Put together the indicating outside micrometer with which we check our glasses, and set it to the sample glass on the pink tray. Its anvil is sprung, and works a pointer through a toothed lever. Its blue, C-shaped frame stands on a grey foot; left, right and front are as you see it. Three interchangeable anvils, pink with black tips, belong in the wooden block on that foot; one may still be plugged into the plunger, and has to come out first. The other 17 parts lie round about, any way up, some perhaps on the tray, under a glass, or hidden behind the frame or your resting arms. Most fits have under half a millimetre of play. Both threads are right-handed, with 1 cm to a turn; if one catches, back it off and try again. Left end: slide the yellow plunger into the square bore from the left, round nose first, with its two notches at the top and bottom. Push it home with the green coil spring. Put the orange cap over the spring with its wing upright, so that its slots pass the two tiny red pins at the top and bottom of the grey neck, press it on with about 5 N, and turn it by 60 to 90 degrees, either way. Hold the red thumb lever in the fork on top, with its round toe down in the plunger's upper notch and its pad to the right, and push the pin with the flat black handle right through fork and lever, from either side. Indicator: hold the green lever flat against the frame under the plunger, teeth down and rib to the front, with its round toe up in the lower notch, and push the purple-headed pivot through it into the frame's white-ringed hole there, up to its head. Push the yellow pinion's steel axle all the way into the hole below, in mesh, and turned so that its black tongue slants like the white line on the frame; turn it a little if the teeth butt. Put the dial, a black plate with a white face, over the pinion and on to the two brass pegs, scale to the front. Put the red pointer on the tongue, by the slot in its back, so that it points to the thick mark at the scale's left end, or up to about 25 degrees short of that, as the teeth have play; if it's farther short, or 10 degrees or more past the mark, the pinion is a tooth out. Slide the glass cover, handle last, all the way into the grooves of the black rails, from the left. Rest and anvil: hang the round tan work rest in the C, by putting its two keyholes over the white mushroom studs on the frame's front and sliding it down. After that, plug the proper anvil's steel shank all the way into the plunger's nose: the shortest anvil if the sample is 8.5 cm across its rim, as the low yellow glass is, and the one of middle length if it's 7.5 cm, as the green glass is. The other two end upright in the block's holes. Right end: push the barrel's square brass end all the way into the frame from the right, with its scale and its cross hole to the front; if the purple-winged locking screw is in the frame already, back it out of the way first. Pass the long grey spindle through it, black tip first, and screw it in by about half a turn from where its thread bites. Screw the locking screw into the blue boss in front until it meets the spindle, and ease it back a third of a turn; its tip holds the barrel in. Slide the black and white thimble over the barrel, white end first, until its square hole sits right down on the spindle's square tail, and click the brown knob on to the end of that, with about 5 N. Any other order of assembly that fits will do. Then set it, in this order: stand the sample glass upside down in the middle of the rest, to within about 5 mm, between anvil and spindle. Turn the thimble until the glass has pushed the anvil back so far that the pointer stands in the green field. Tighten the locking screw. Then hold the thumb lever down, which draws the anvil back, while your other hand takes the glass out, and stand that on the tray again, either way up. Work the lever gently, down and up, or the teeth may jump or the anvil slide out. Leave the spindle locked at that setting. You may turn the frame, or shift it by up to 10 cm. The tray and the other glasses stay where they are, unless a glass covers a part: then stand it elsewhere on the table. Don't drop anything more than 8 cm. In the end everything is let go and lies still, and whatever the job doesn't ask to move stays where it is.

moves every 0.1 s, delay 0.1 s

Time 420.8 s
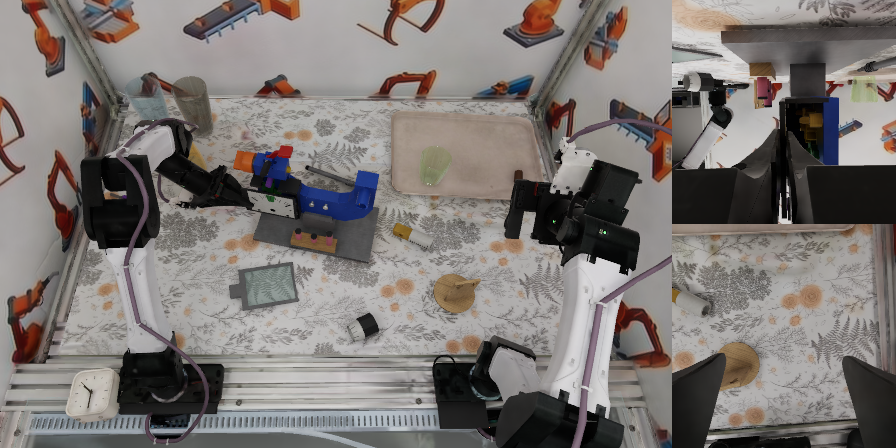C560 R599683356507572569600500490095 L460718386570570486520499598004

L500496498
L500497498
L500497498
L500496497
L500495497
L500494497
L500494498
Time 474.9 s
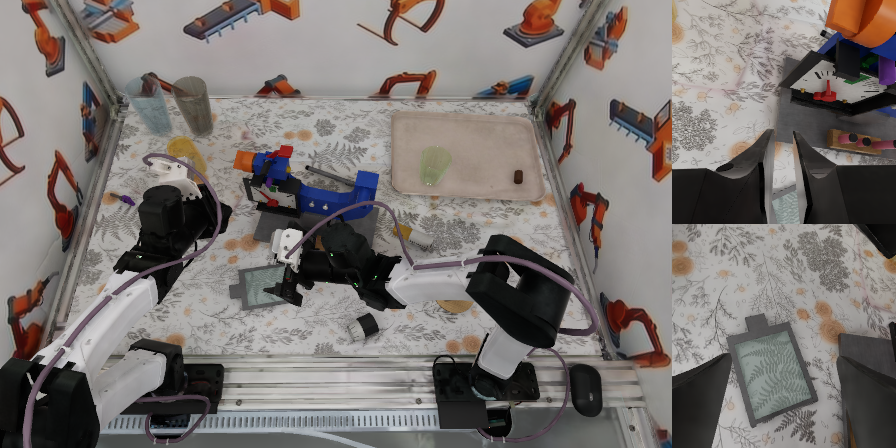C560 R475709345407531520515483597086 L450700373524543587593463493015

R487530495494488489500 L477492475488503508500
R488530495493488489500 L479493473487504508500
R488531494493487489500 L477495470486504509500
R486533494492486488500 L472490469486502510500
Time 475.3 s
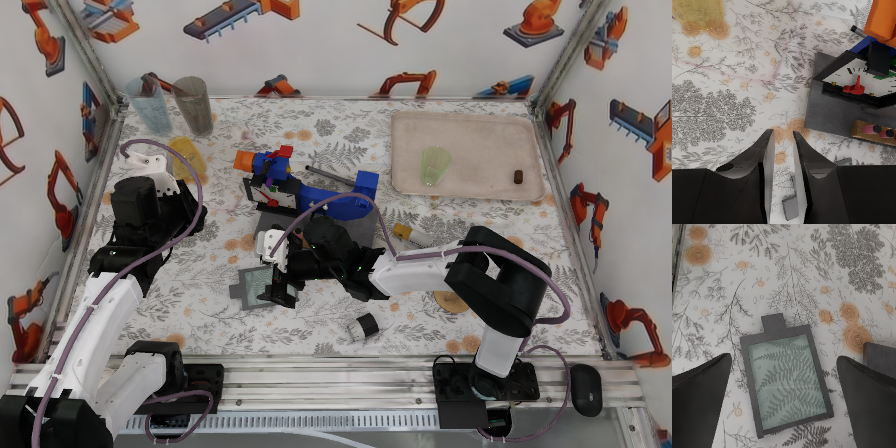C560 R470715343408539508504488599086 L439695370515551585596471500015

R491531494493488489500 L480489473489503507500
R488531495493488489500 L481490472488504507500
R484532497493487489500 L479492471487504507500
R479533499493486489500 L475488470487503508500
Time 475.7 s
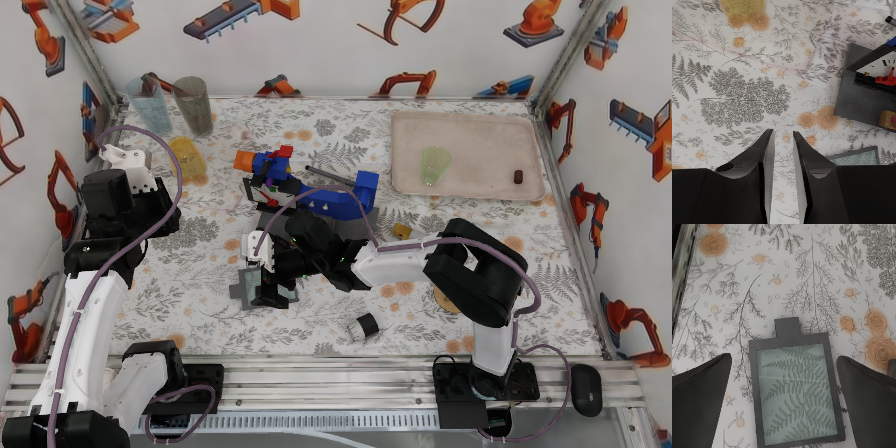C560 R464720342411545496493494600086 L428690365506558582598481506015

R485532498493488490500 L482491474488503506500
R495527496494491492500 L487495475488504505500
R501522496496494493500 L490500477487505503500
R502518498497496495500 L491500478488504502500
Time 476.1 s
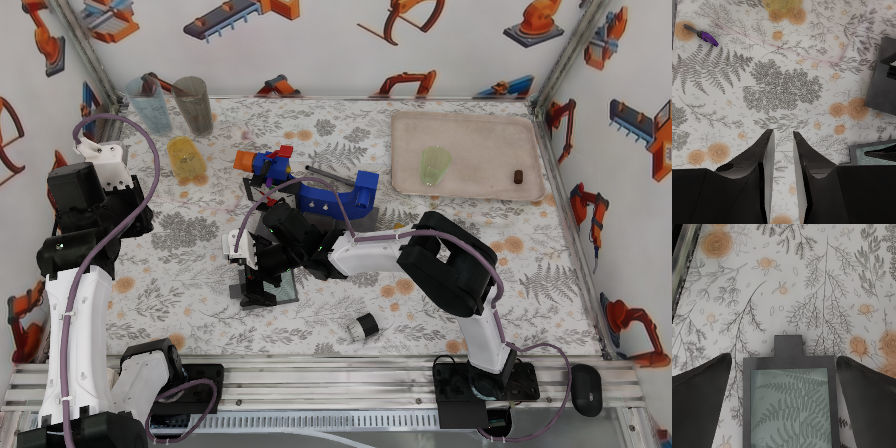C560 R458724342414549487484499599086 L418684361497562578599491510015

R501515501498497496500 L495499481490504501500
R500516501498498496500 L499499483491505500500
R500516501498498496500 L501500485492505500500
R500516501498498496500 L502500486493504499500
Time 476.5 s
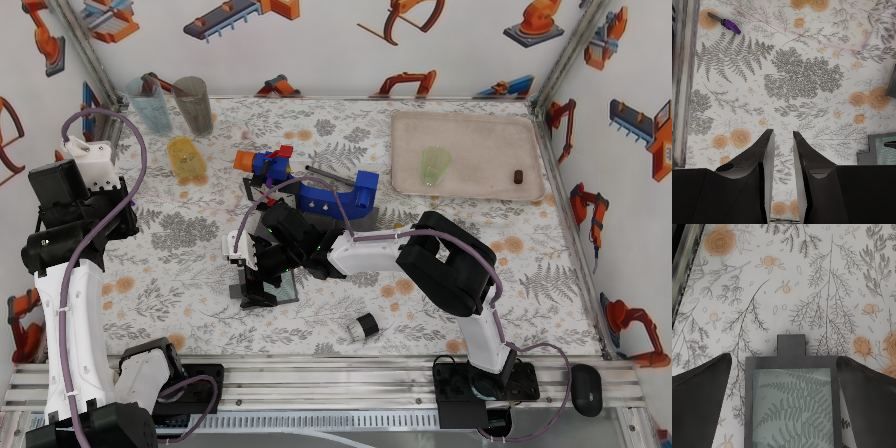C560 R458725341414549485483499599086 L413682358493566575599497512015

R501515501498498496500 L503500487493504498500
R500515501498498496500 L502499488494504498500
R500515501498498496500 L502499488494504498500
R500515501498498496500 L505500489494504498500
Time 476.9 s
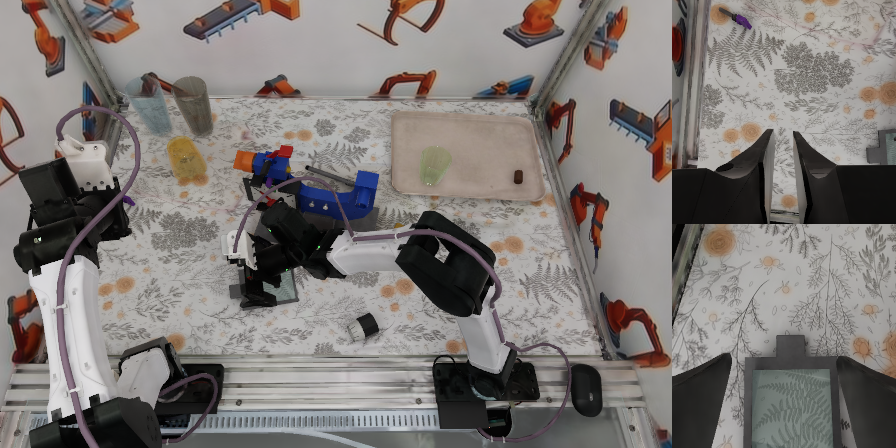C560 R458725342414549485483499598086 L410681357490567573599500513015

R502515500498498496500 L508501490495504497500
R503510500499499497500 L509502492495504496500
R502503501 L509502492495504496500
L509502492496504496500
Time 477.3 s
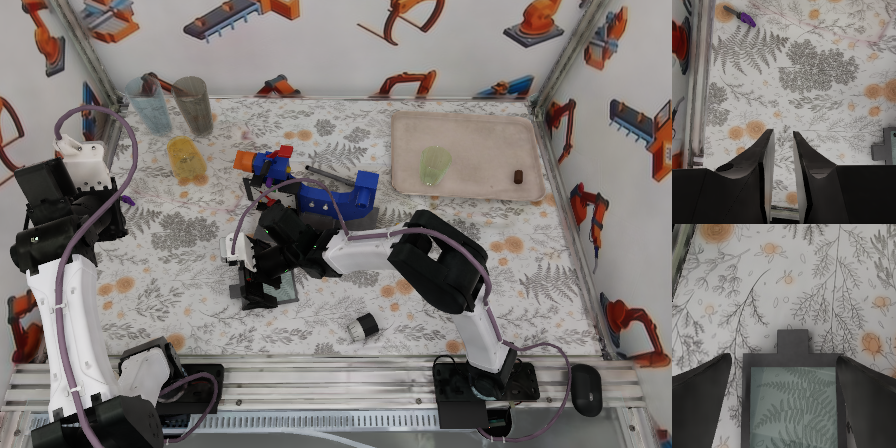C560 R458729342417553483481502598086 L409681356490568572599502512015

R499498501 L510501492496504496500
R499498501 L509502493497503496500
L507502495497502497500
L505503496498501498500
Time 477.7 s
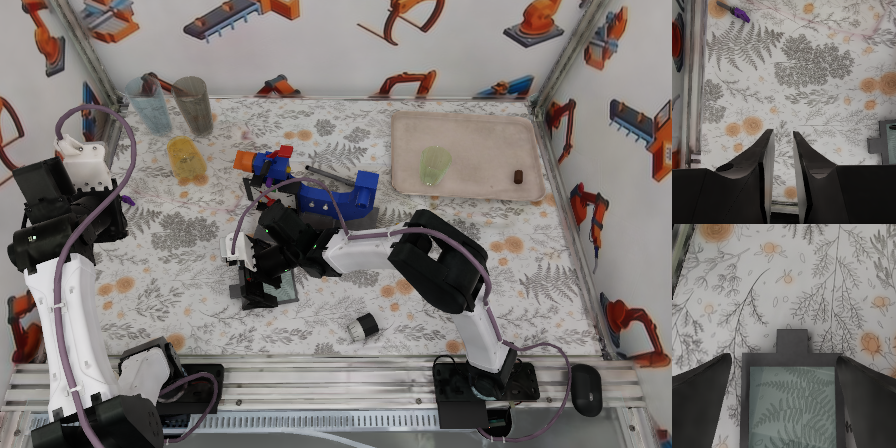C560 R458729342417553483481501598086 L411681355493570571599500510015

L503502498
hold
hold
hold
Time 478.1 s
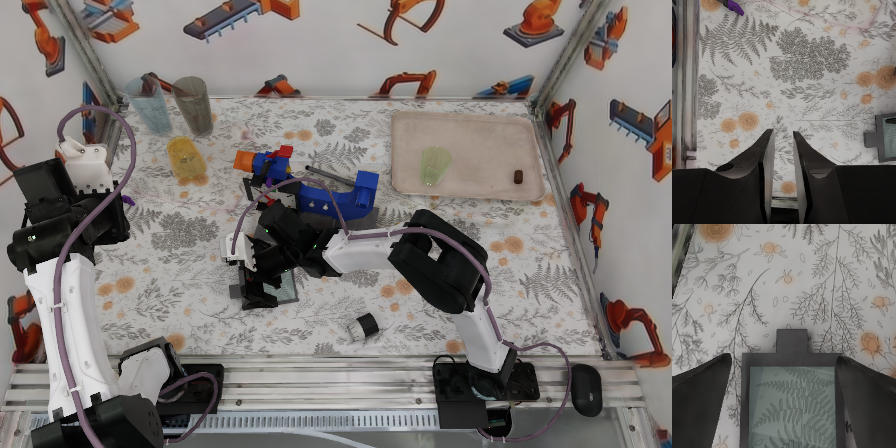C560 R458729342417553483481501598086 L412682354494571570600499509015

hold
R493502504501501502460
R487505507502502504460
R487505507502502504476
R489509504501502502500
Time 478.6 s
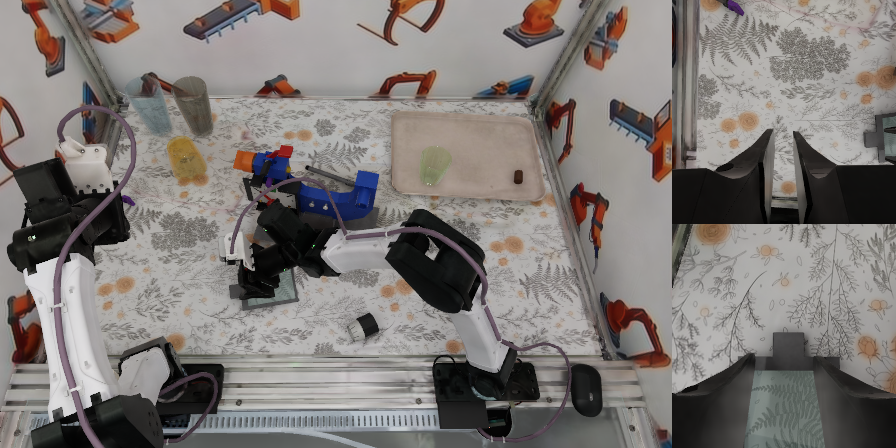C560 R457730343416552484481501598046 L412682354494571570600499509015

R491509501
R490509500501501501500
R492508499
R491507499
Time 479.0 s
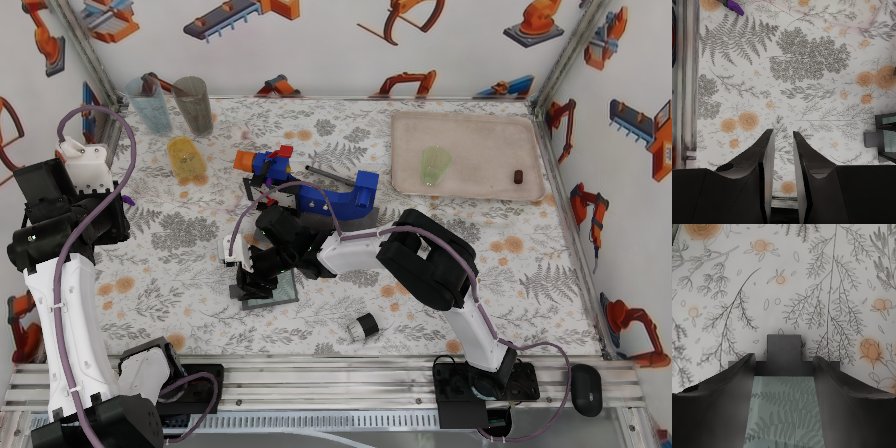C560 R456733343416552483481501598046 L412682354494571570600499509015

R491506499501501501500
R490508499
R490510497500500500500
R491510496
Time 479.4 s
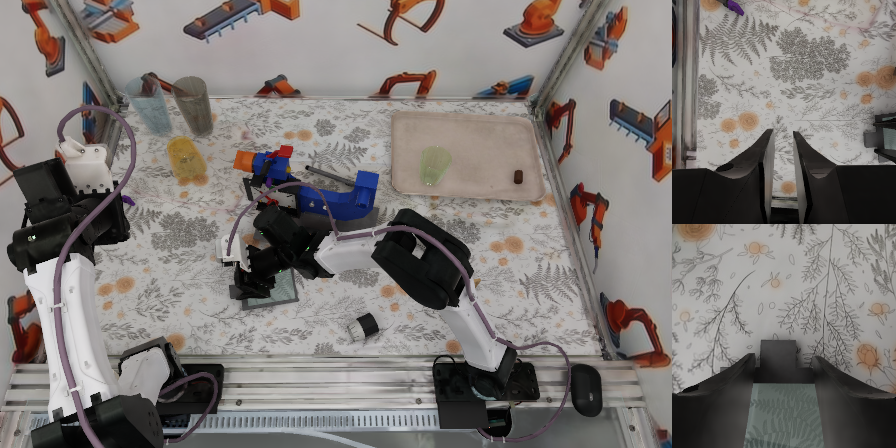C560 R454734344416551484481500598046 L412682354494571570600499509015

R493509494
R496508493
R497508493
R497508493
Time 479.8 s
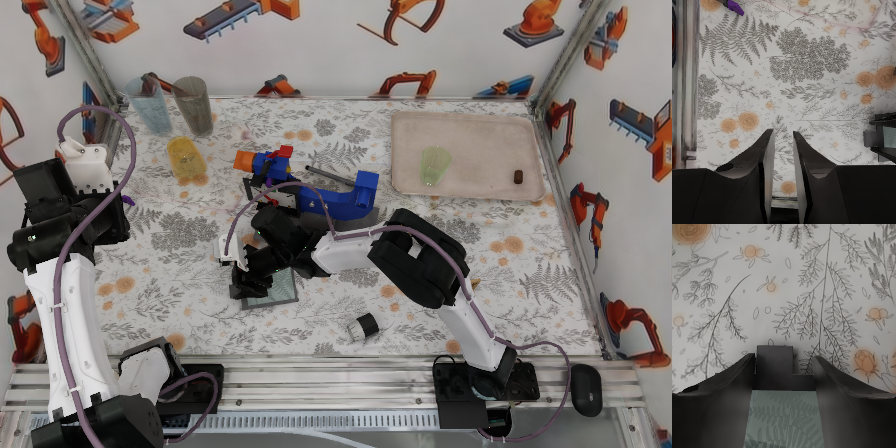C560 R453735345415551483481500598046 L412682354494571570600499509015

R497508493
R497508493
R498507494
R499506496
R501505500
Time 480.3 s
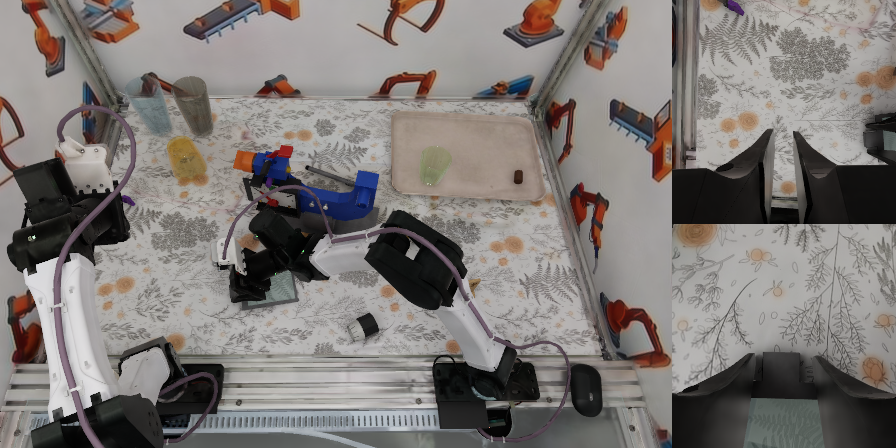C560 R452736343415550482480500598046 L412682354494571570600499510015

R502504501
R502503502
R502503501
R502503501
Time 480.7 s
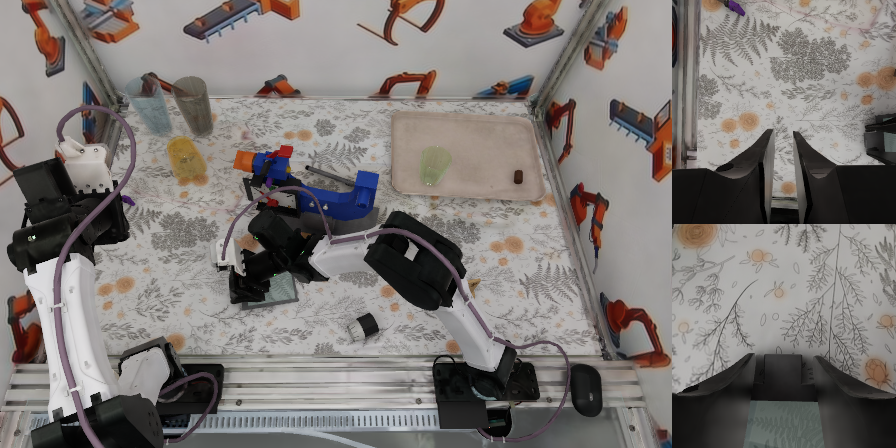C560 R451736343415551483480500598046 L411681354494571570600499510015

R502503500
R502503500
R502503500
R502503500
R502503500
R502503500
R502503500
R502503500
R502502500500500499479
R502502500500500499479
R502502500499500499487
R502501499
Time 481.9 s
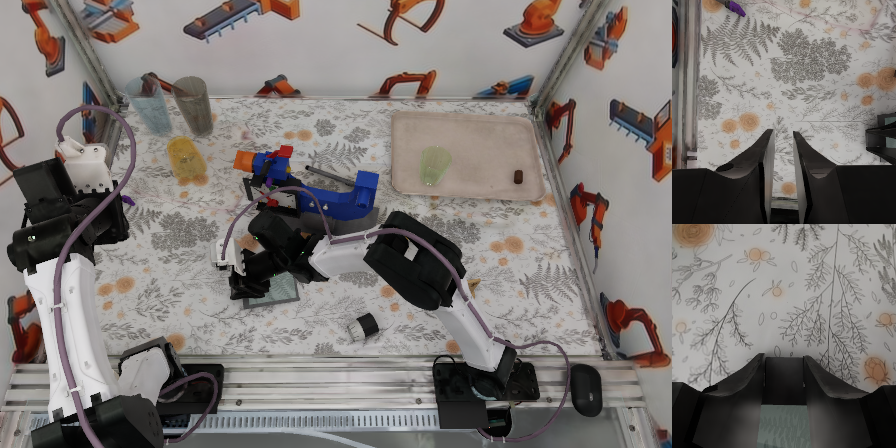C560 R452736343415551484481500598030 L411681354494571570600499510015

R502501499
R502501499
R502501499499500499506
R502501499
R502501499
R501501499
R501501499
R501501499
R502501499
R501501499
R501501499
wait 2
R503497499499500498500
R505494498498500497500
R500483503505500498500
R495473507512501500500
R487465511519502502500
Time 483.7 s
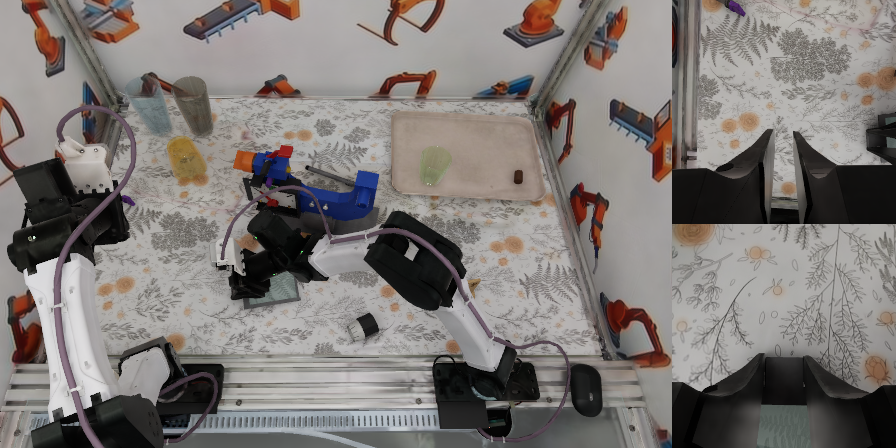C560 R452736343417553484481500598030 L411681354494571570600499510015

R477457513526502506500
R470453515531502509500
R466449517534502512500
R463443517535502513500
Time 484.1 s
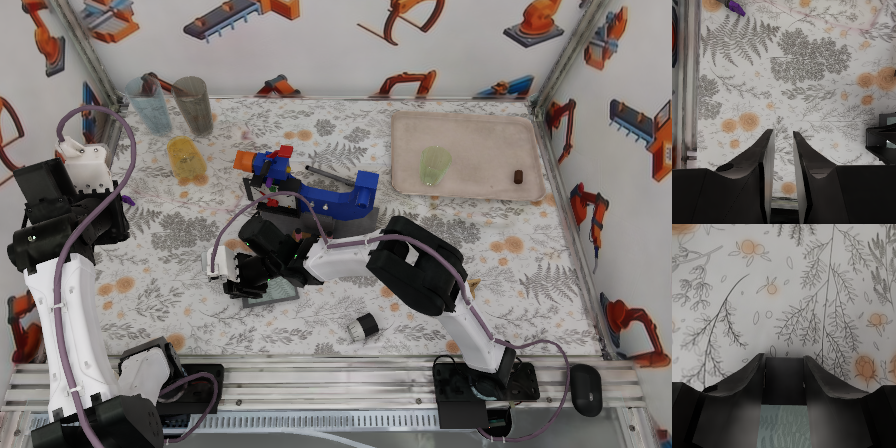C560 R451736343419559494482486597030 L411681354494571570600499510015

R462437518536502515500
R465438517529501516500
R464431516529502517500
R467432516523501518500
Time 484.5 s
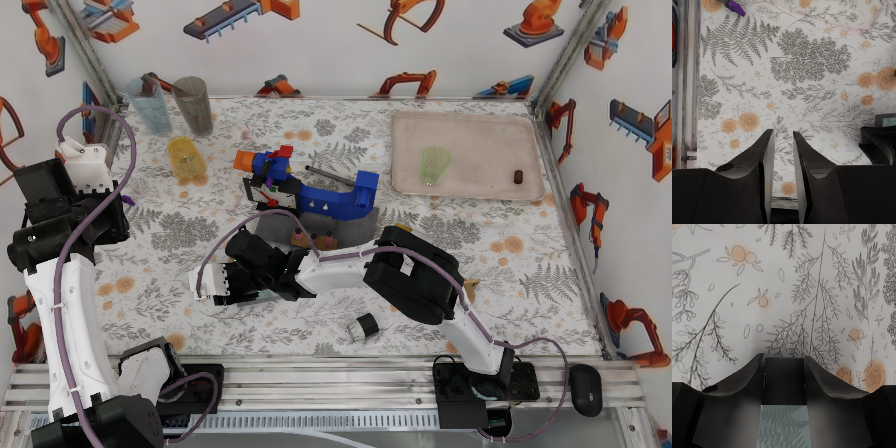C560 R447734345422561509481463591030 L411681354494571570600499510015

R468434515519500519500
R470436512514499519500
R465428512519500520500
R465428511518500521500
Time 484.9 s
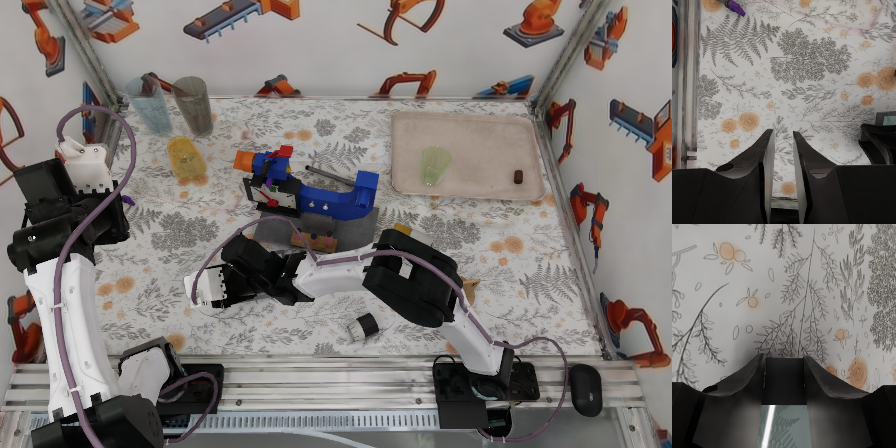C560 R447734346422562514481456588030 L411681354494571570600499510015

R465429509516499521500
R468433507513499521500
R470434509512499520500
R470434509511499521500
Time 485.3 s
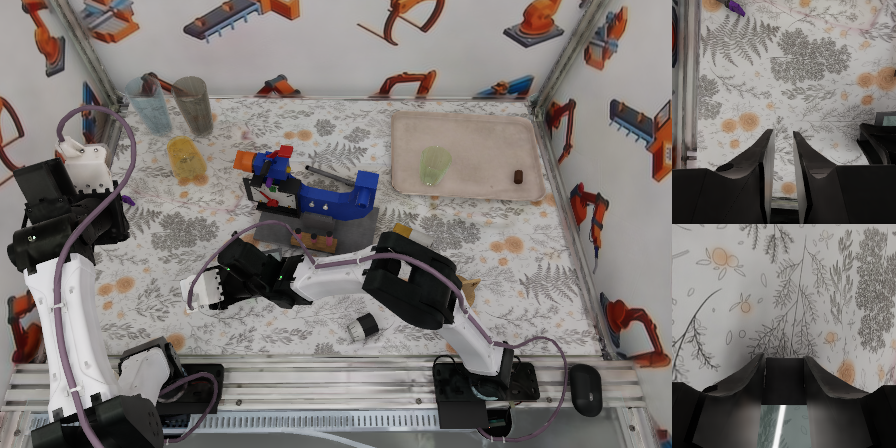C560 R446732346422561518482451585030 L411681354494571570600499510015

R469435508510498521500
R467429507517500520500 L510496506502492501500
R468428505523501518500 L520492513504484503500
R470433506527503515500 L527487517507477504500
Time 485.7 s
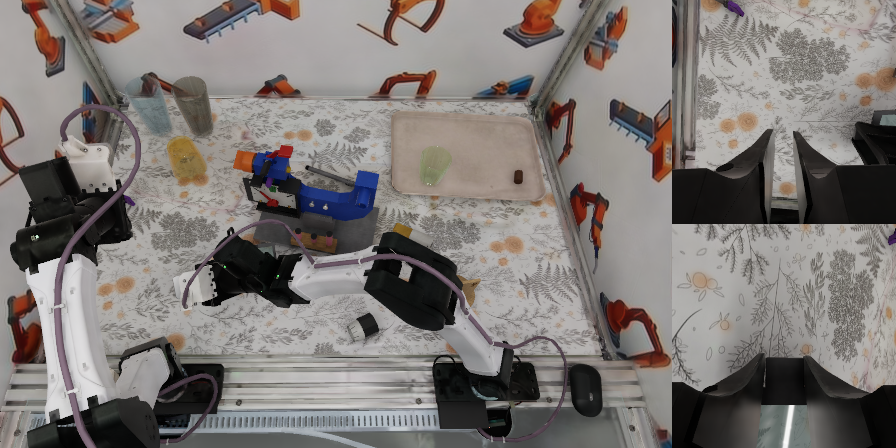C560 R441724348418553522485443581030 L415681355493571570600500510015

R474443509528504513500 L521484518510469505500
R479454517527506510500 L516484517511468505500
R482462524525507509500 L516483518511470505500
R484471524521507508500 L512481518511474504500
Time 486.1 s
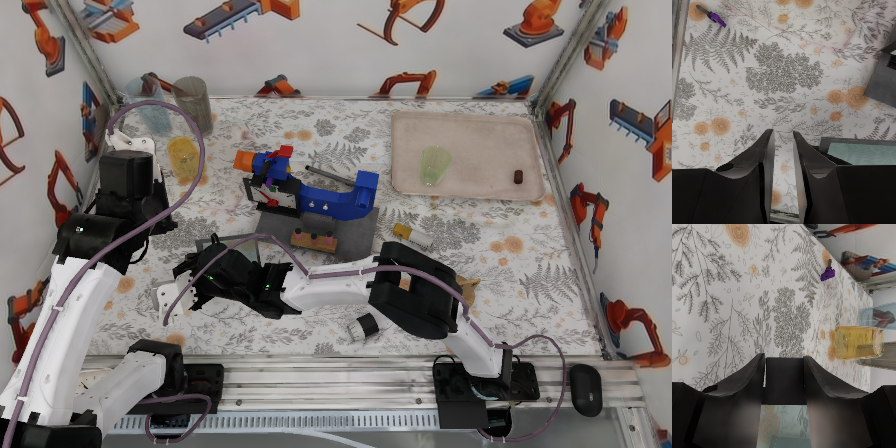C560 R434709348415539534491424564030 L430679359482566573598503521015

R484483524520507506500 L516479518511477504500
R484496524519506504500 L519481516509480504500
R484503524518506502500 L524480514508483505500
R483505528518506502500 L524484512506484506500
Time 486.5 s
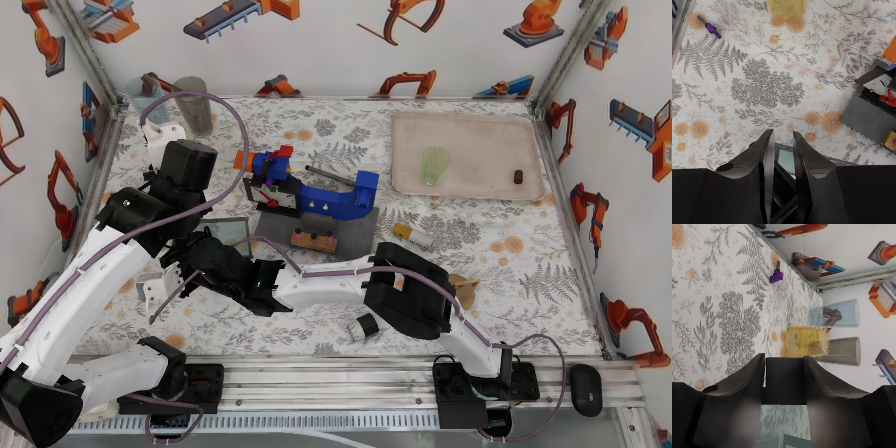C560 R429701354415528545497413549030 L441676365471560575594503534015

R483502533518506503500 L524487509505485508500
R484501535517506504500 L520489507504486508500
R487504541517507503500 L520489507503487509500
R492508551517509503500 L519488508503487510500
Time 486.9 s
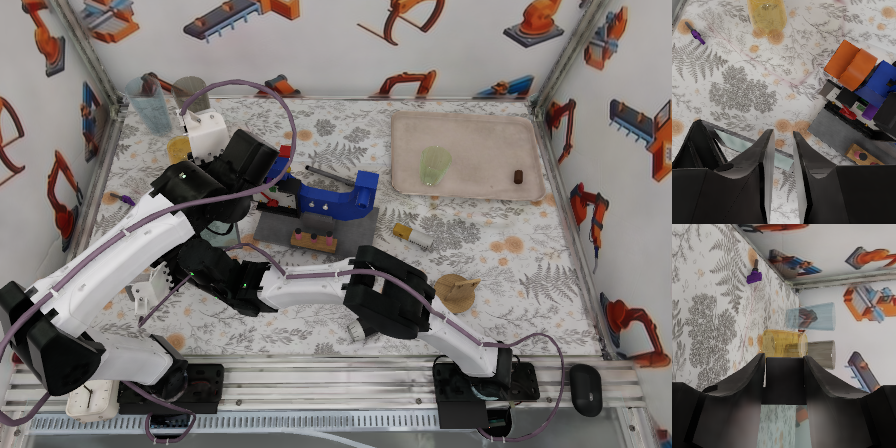C560 R423701360417520552498406533030 L456673371463555575590502543015

R496509551515509503500 L514490506502488510500
R502514552514509502500 L514492507502490510500
R504516550514509501500 L515492507502491511500
R503516548514509502500 L520490510502493511500
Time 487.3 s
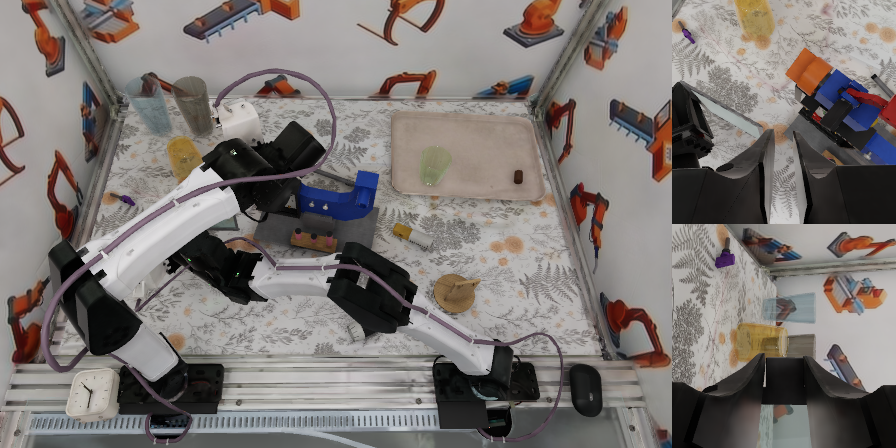C560 R421703372421514559499402522030 L466670375458552574587501549015

R503516540512508502500 L514493507501494511500
R507517536510507502500 L500497501499495511500
R508517532509506502500 L489498497498496511500
R508514530508506502500 L487497497498497510500
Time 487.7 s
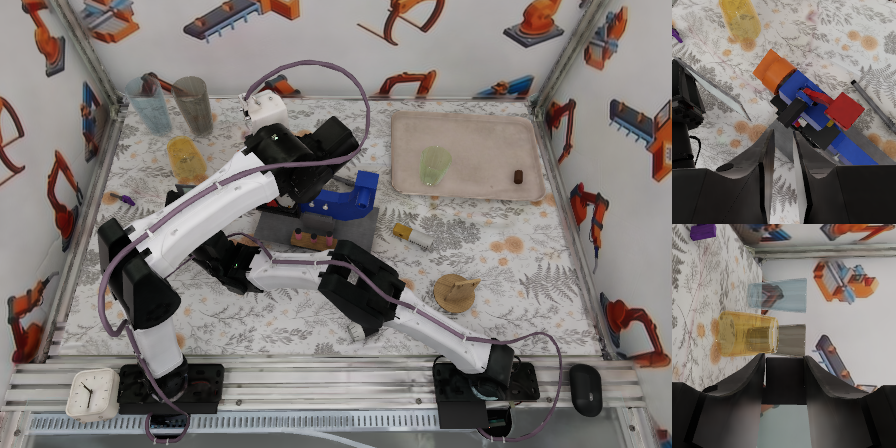C560 R421706382425509565498401512030 L475669378455550574585501552015

R509514528507506503500 L489497499498498510500
R509515526506505502500 L490498499498498510500
R508515523506504503500 L491499500498499510500
R508515521505504503500 L491500500498499510500
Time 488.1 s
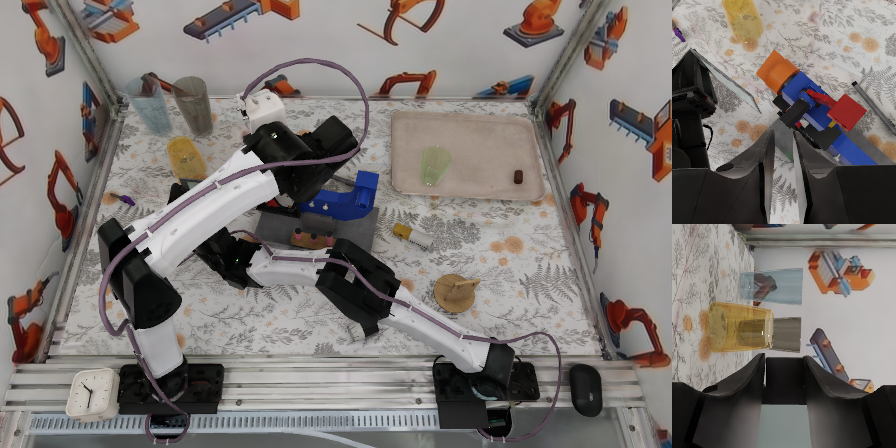C560 R422707388427506568498400507030 L475669378454550574585500553015

R508515519505504503500 L491500500498499510500
R508515519504504503500 L492500500498499510500
R508514519504504503500 L492500500498499510500
R508514518504504503500 L492500500498499510500
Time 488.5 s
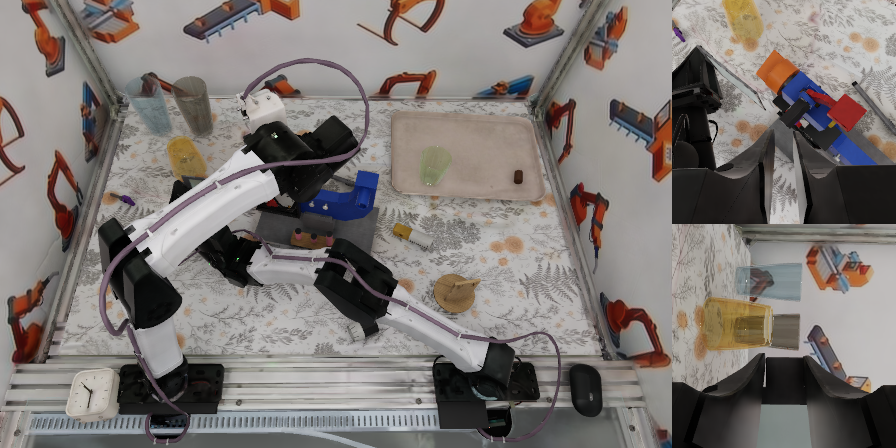C560 R423709391428504570498400504030 L475669378454550574585500553015

R508513515503503503500 L492499500498499510500
R507513513502503503500 L492500499498499509500
R507513511502502503500 L492499497498499507500
R506513511502502503500 L493499497499500505500
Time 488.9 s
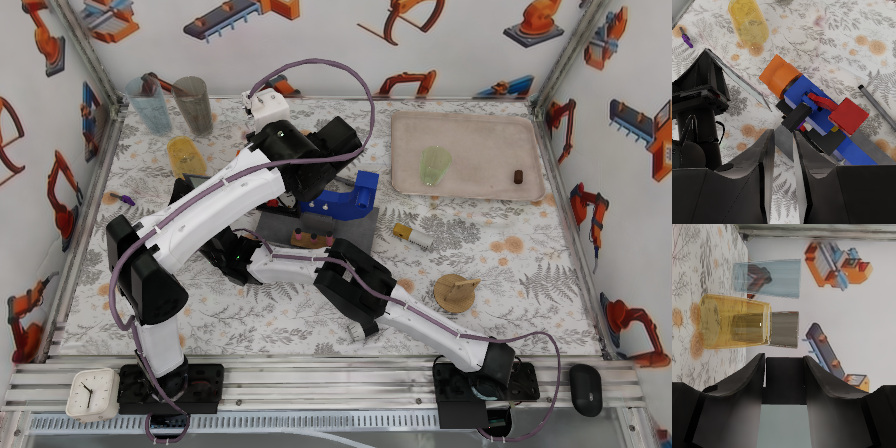C560 R423709392429503570498400503030 L474669378451547573584505553015

R506514511502502503500 L496499498
R506512510501502502500 L498500499
R505507507
R502497503
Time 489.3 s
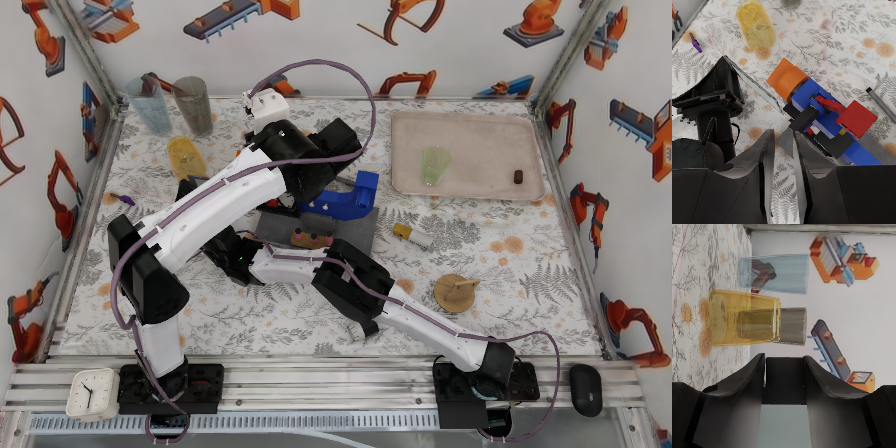C560 R424713394430503572498400502030 L473668378449546573584508554015

R500492499501500503500
R498495497
R498498497
R498499497
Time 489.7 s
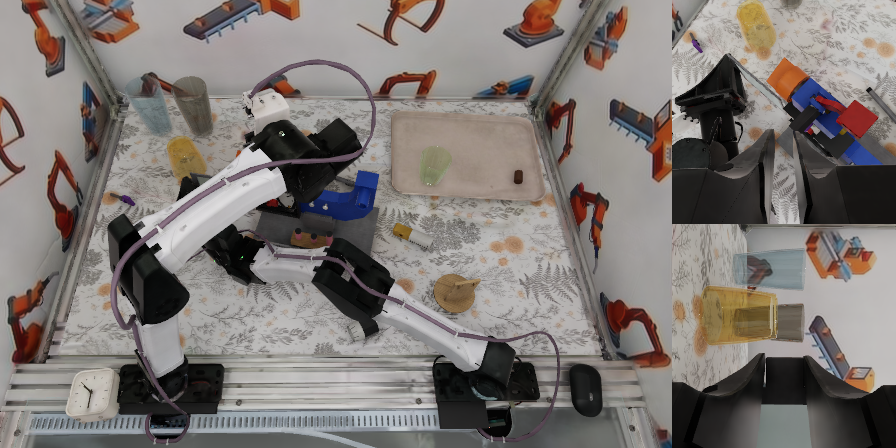C560 R425712395431500572500400501030 L473669378449546573584508554015

R498499497
R499500498
L501498499
L501498500
R503500501499502499500 L500498500
R506501502498504498500 L500498500
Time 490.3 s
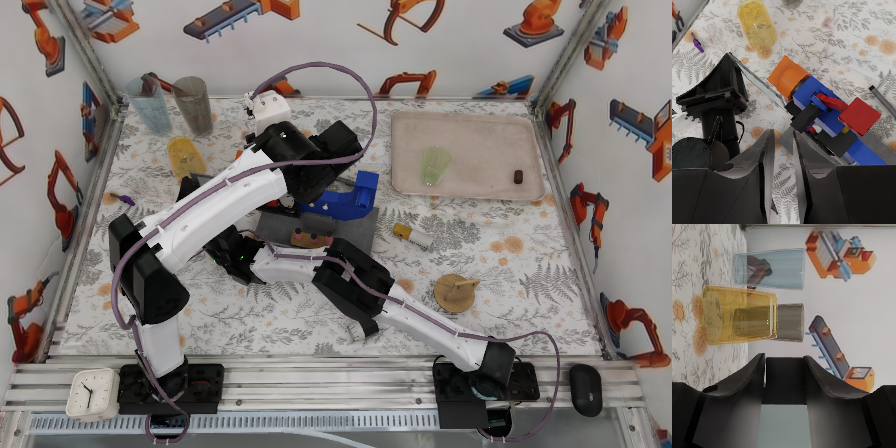C560 R425712395431500572501400501030 L473669378449546573584509553015

R505501502498504498500 L500498500
R505499500499503499500 L500498500
R505498497 L500498500
R504498496
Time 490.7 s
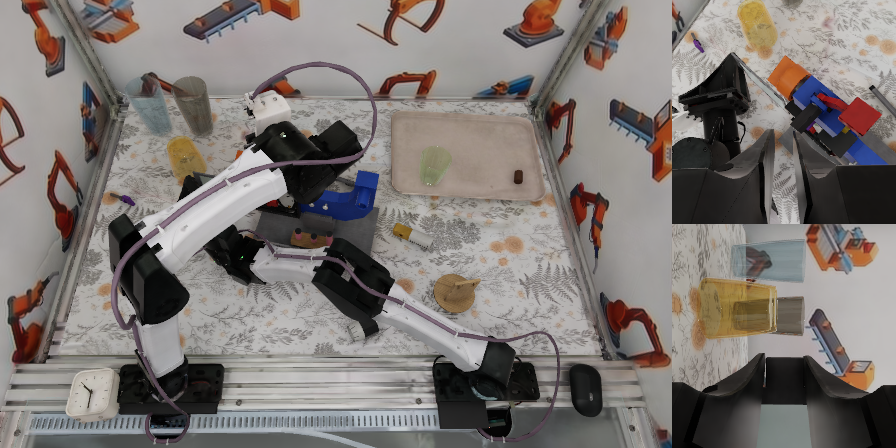C560 R426712396433500575501400501030 L473669378449546573584510553015

R503498496
R501492496
R501488496
R500488496
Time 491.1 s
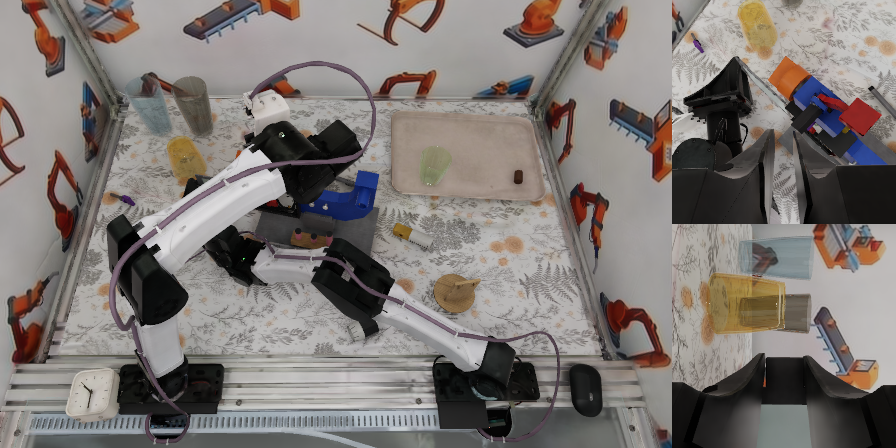C560 R427715396434502575499400502030 L473669377449546573584509553015

R500488496
R500486497
R499485497
R498485497
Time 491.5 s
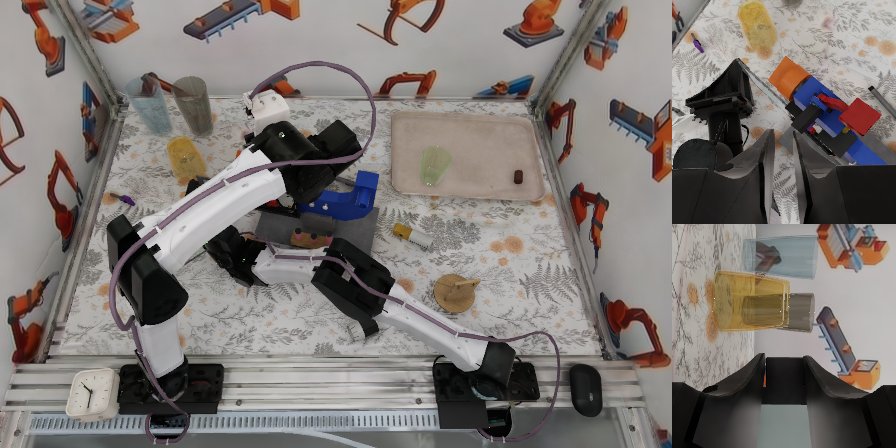C560 R428715396434503575498400503030 L473669377449546573584509553015

R498489498
R499495499
R500502499
R500506500
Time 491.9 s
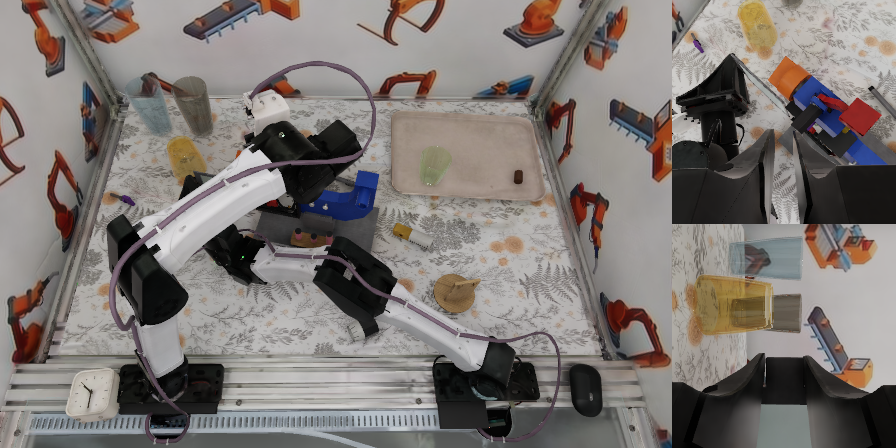C560 R427710395434501575500400502030 L473669377449546573584509553015

R500506500
R500506500
R500505500
R500505500
R500505500
R500505500
R500505500
R500507500500499497500
R500509500499499496500
R499509500499499495500
R499508500499499494500
R498508500499499493500
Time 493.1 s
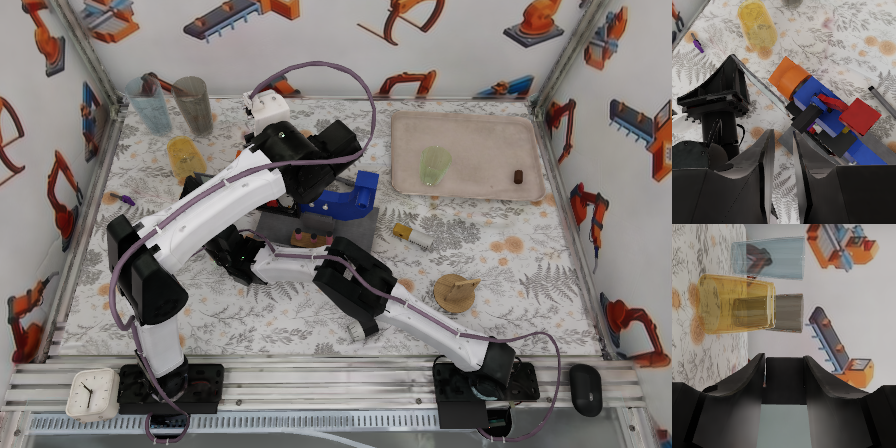C560 R427711395434502575500400502030 L473669377449546573584509553015

R498508500500499493500
R497506500500499493500
R497505501500499494500
R497502500500499496500
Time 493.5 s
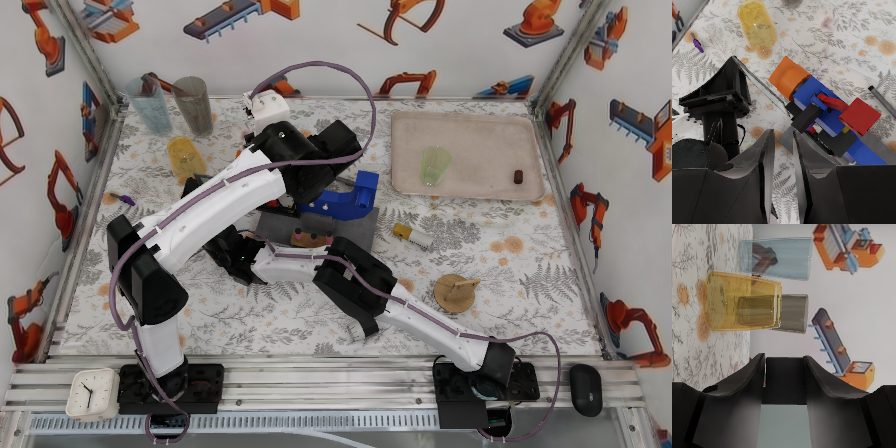C560 R427713395434505575495400502030 L473669377449546573584509553015

R497498501
R498496500
R500497500
R501496500
R502497499
